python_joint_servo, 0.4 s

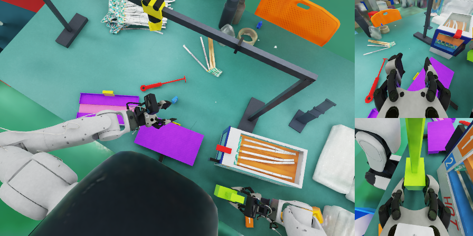R joints -7 -13 -32 -91 -92 -44 -61, 222 -251 88, -23 88 -41, 97 25 -1, 48. L joints 100 -35 -69 -127 52 -1 -4, 371 125 195, 72 -65 -24, -67 -74 1, 53. Camera 198 -7 982, 20 12 -97, 52 -85 0
right.servo_j([-0.114, -0.225, -0.561, -1.582, -1.597, -0.770, -1.061])
right.gripper.move(0.048)
left.servo_j([1.745, -0.605, -1.205, -2.218, 0.901, -0.014, -0.076])
left.gripper.move(0.053)

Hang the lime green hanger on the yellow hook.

right.servo_j([-0.102, -0.090, -0.541, -1.790, -1.342, -0.790, -0.877])
right.gripper.move(0.005)
